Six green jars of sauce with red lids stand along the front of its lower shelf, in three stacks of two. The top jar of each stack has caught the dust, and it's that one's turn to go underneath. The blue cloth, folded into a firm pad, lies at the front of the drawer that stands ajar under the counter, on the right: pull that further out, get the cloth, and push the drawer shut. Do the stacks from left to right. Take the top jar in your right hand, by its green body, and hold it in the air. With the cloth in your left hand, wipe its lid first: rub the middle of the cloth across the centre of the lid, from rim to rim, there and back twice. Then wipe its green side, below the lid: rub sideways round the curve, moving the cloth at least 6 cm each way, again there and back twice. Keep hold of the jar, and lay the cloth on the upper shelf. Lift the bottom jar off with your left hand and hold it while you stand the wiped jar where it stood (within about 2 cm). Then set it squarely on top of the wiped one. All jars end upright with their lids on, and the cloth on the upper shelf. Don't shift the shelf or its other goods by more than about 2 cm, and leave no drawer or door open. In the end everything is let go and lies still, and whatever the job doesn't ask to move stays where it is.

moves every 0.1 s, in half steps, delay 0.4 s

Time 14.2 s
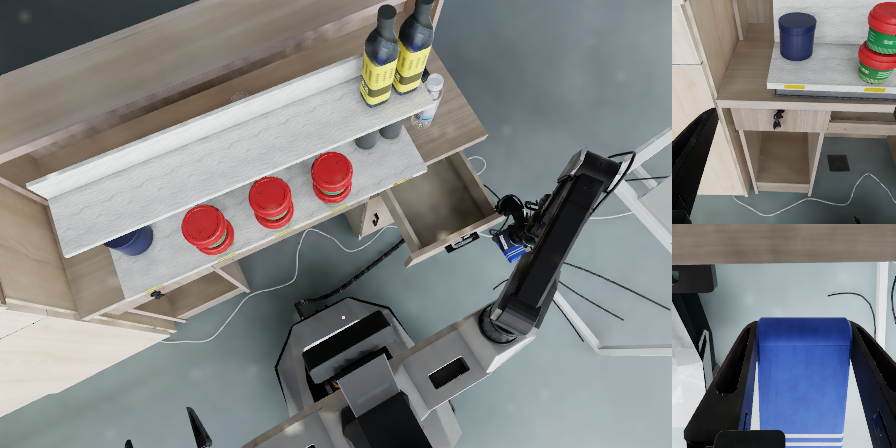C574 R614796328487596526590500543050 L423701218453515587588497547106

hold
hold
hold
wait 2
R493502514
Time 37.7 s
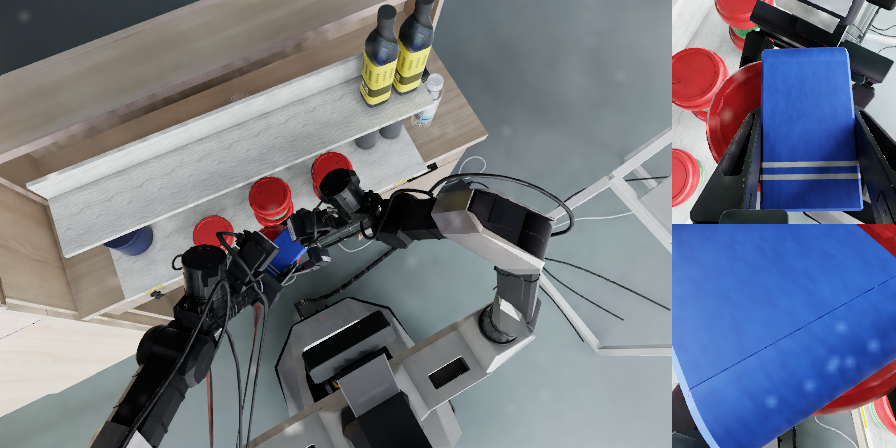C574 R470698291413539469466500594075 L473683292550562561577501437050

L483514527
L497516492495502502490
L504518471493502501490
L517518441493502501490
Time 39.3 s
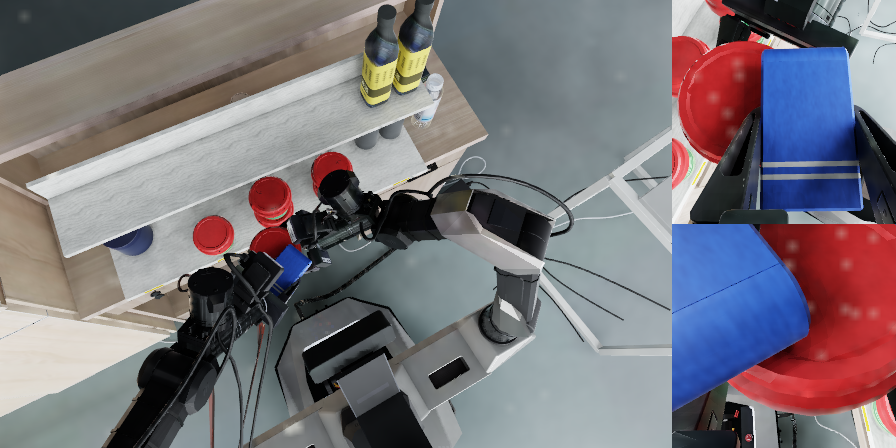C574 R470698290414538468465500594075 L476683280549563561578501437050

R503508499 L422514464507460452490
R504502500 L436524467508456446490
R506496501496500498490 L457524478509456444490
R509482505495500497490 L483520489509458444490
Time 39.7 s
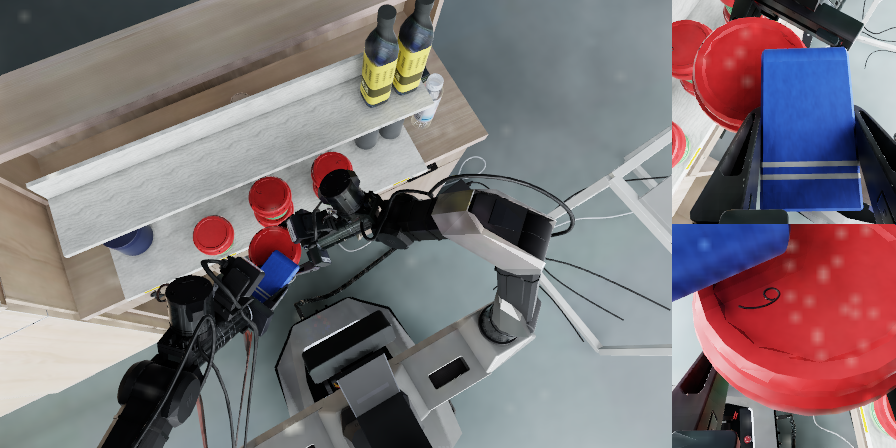C574 R470697290413538468465500594075 L469680277550556566583490445050

R511472506 L497520496507460443490
R513458509494500499490 L514512503509460444490
R515452510491500500490 L528510508506460445490
R518446514491500500490 L537506508504462445490
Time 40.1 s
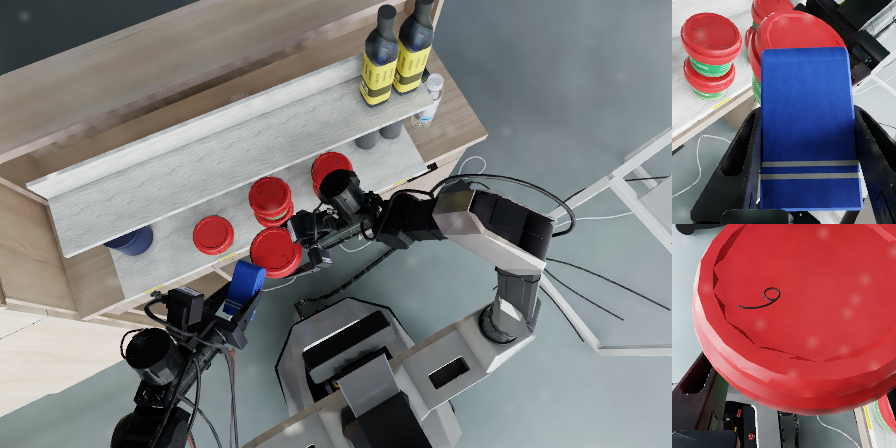C574 R471697290414539467465503594075 L459682274544531584585456472049

R522442514491500500490 L540500510504460445490
R520442513491502500490 L537498510505458444490
R519446512493502501490 L538500509505456444490
R515454510493500501490 L543498513506454445490
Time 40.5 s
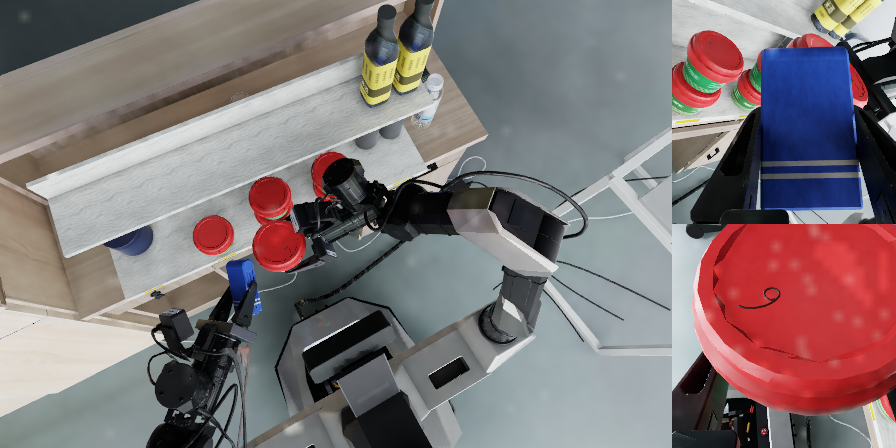C574 R474690292415539465466508593075 L460681276522511597566425494049

R514462507 L551490520509454444490
R510474507496500500490 L555488524509456448490
R509480505 L556486527509456453490
R504488502 L539494520506468467490
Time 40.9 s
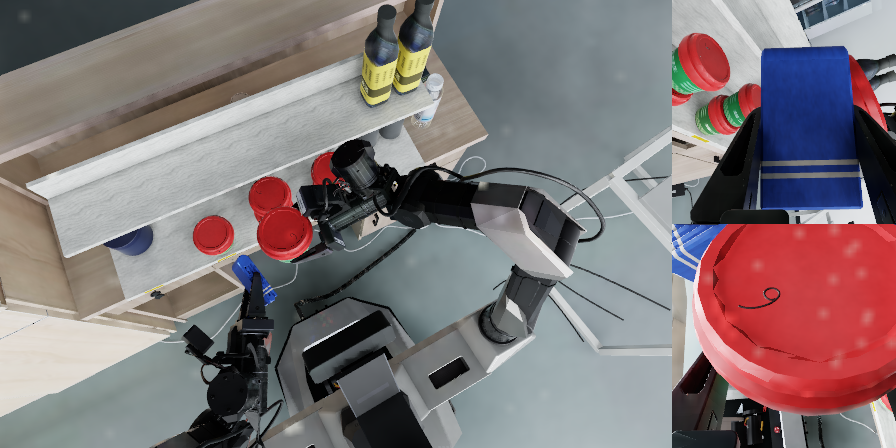C574 R477681294415538464467514593075 L464680278488504599529405508049

R503494499 L523502512501478480490
L504506505499488493490
L504498502
hold
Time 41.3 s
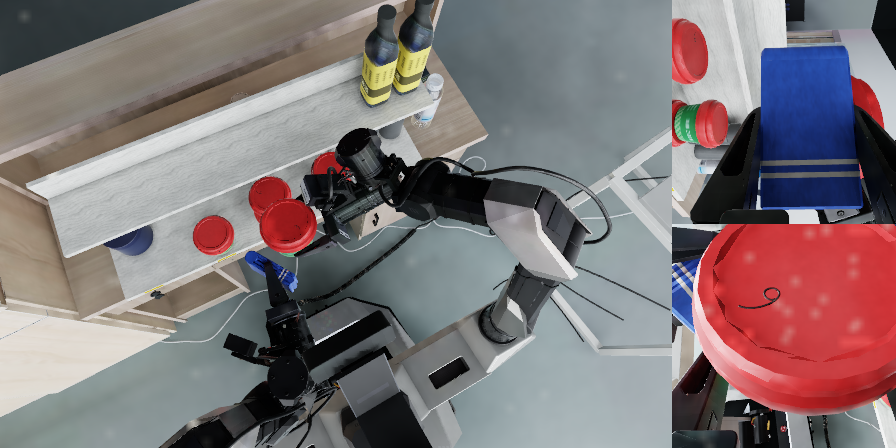C574 R478677296415538464468516593075 L473678282461507592494400505049

hold
hold
hold
hold
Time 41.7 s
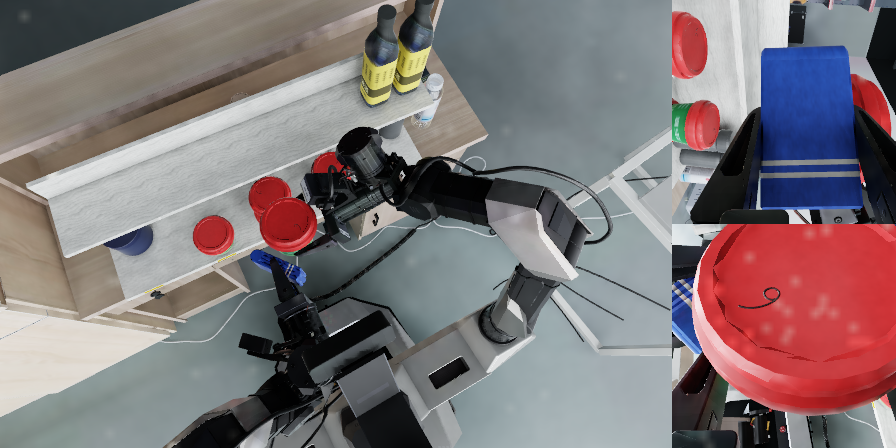C574 R478677296415538464467516593075 L473679283456509589489401505049

L508504511499496502490
L517508524499492502490
L515508528500494500490
L505504525
L492500516500510500490
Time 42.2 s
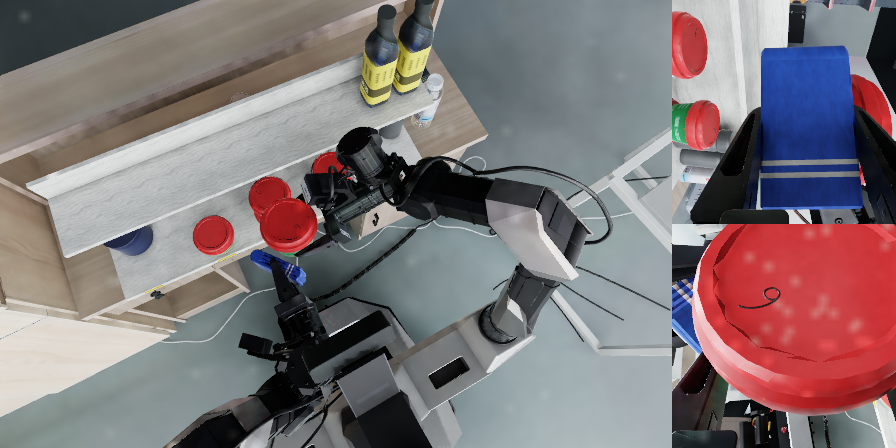C574 R479677295415538463467516593075 L473679283455509589490401505049

L479500509501520498490
R497498492 L469500508500538496490
R498498490 L462502512502548492490
R498498490 L461502518502552492490
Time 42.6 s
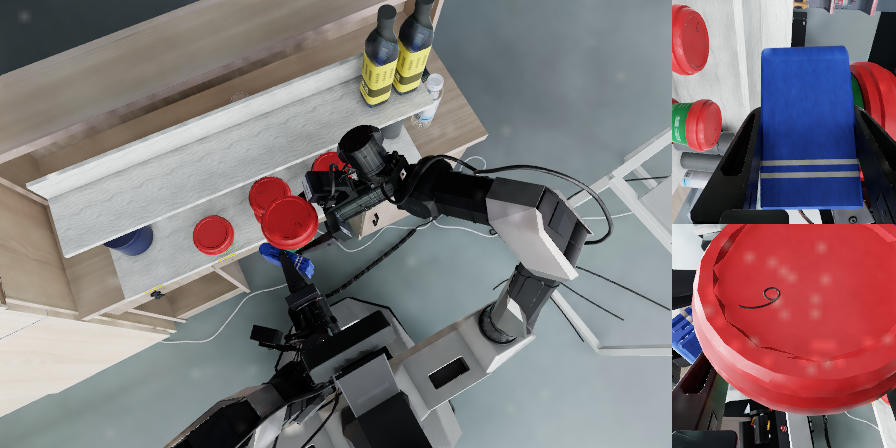C574 R479677297414538465469516594075 L476680287455509589490401505049

R500500491 L465502520502552492490
R498500495 L472504524504554493490
R500500496 L477504526504554493490
L480506530502554492490
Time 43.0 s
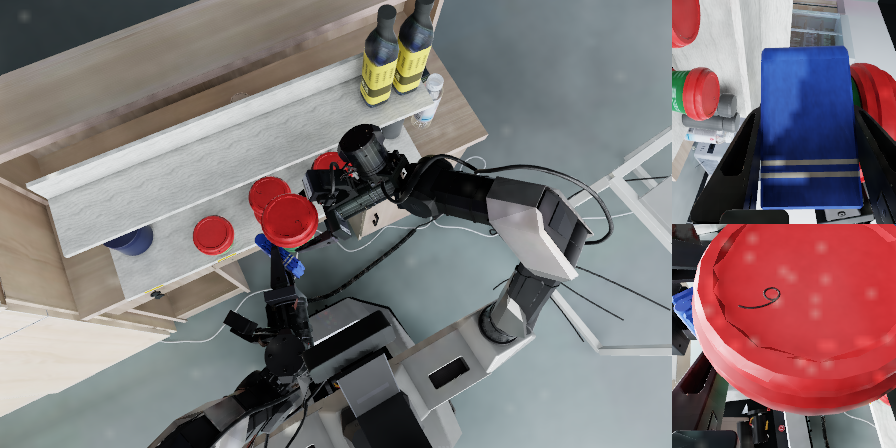C574 R479677297414538465469516594075 L472680289487508599487401507049

L486502531503556490490
L492500532505556491490
L496504534504556493490
R498502504 L503504533504558493490
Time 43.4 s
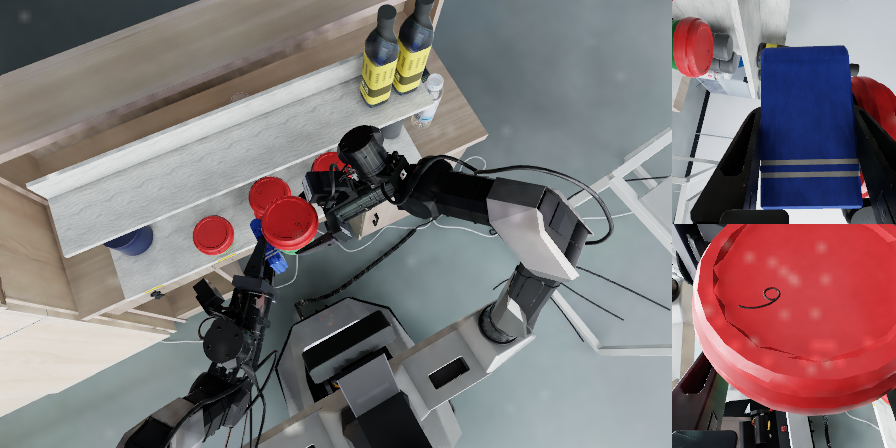C574 R479677296415538464468516593075 L469681294528506596485402510049

R497502505 L507502531505560491490
R499502506 L514502525503560490490
R499502506 L516502522505560491490
R499502506 L518498509504548493490
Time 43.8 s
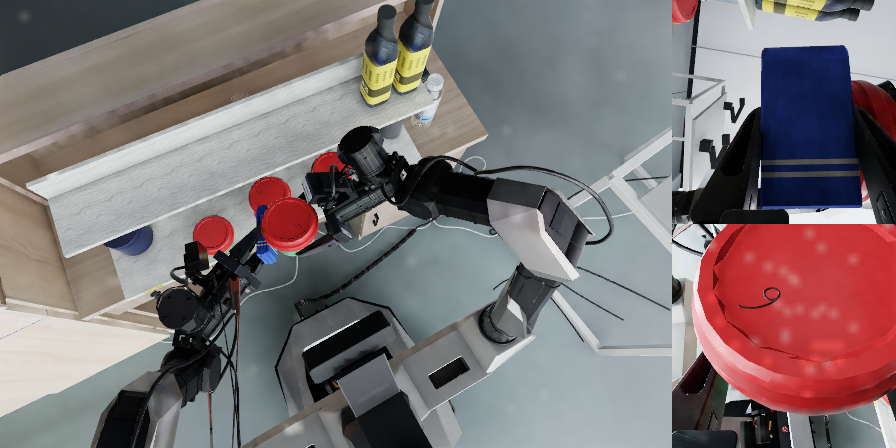C574 R479676295415538463467516593075 L469681299564501577485402514049

R499502506 L518498500502536496490
R499500506 L514496487498510499490
R499500506 L512492477499490502490
R500500504 L511492465499468506490
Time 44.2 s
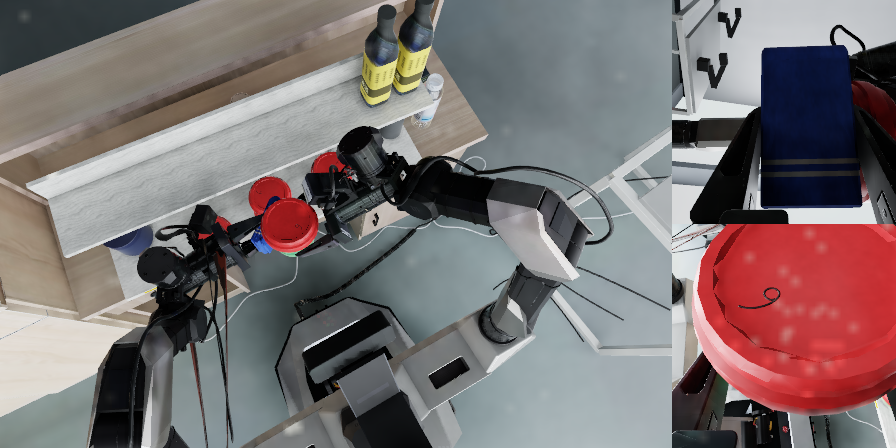C574 R479677295415538463467517593075 L471682303588495547485403519050

R500498504 L512490459498456508490
R501498503 L517488455498452508490
R500498504 L523486456500454509490
R500500504 L529486457503456508490
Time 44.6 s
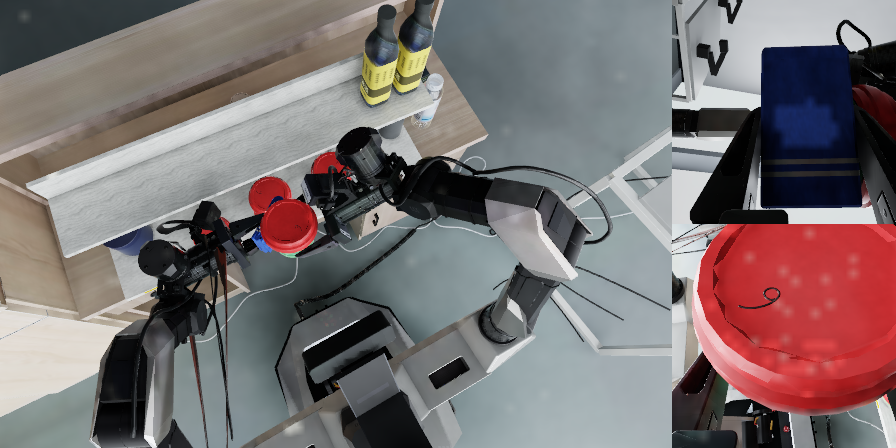C574 R479677295415538462466517592075 L470683302583498555484403520050

L536486458503458508490
L543486461501460507490
L548486464499460506490
L550488470501460507490
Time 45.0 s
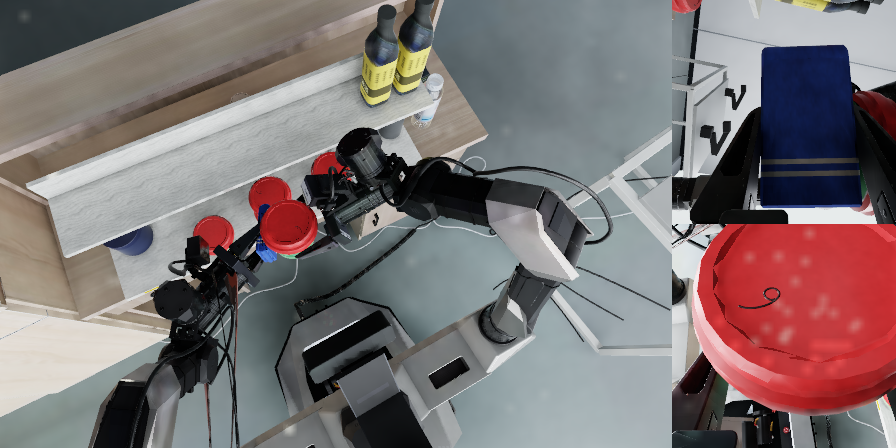C574 R479676295415537462466517593075 L468682297552505585484403515050

R499502497 L551488472500458509490
R500502496 L552488478501456507490
R500502496 L551492484499456506490
R501502494 L547496488499454506490
